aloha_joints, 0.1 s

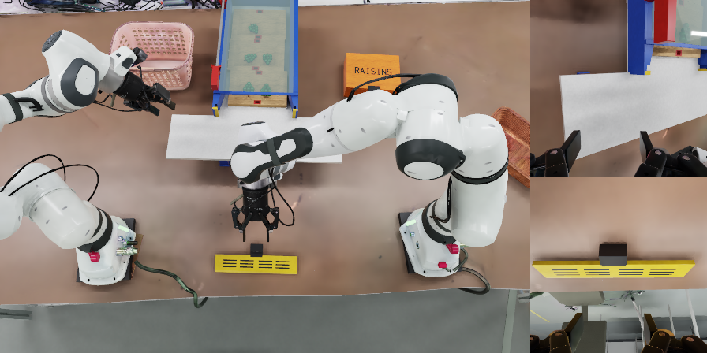R joints 68 27 7 -116 51 116 43, -38 33 113, -76 2 -65, -3 -100 1, 66. L joints -48 -37 26 -161 -22 138 -5, 329 300 268, -3 -53 -85, -5 -85 53, 66. Camera -304 -4 1267, 38 1 -93, -2 -100 -1
[-0.829, -0.638, 0.450, -2.807, -0.376, 2.400, -0.082, 0.75, 1.192, 0.478, 0.131, -2.017, 0.895, 2.028, 0.745, 0.75]

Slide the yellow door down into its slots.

[-0.829, -0.638, 0.450, -2.807, -0.376, 2.400, -0.082, 0.75, 1.191, 0.468, 0.134, -2.039, 0.903, 2.066, 0.750, 0.75]
